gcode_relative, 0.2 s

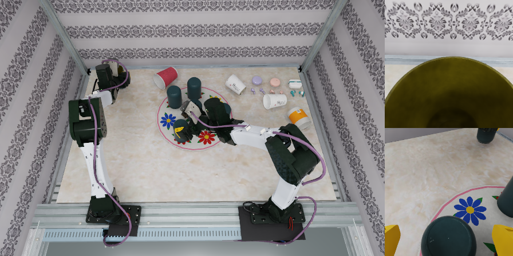R 333 49 140, 35 83 -43, 92 -39 0, 84. L 634 367 90, 90 1 -44, 2 -100 0, 68. Camera -162 -1 955, 50 1 -87, 0 -100 -1

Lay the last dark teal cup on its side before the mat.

T1 G91 G1 X0.0 Y0.0 Z0.0 A0.0 B0.0 C0.0 S84.0
T2 G91 G1 X0.1 Y0.2 Z5.8 A0.1 B-0.1 C-0.3 S62.3
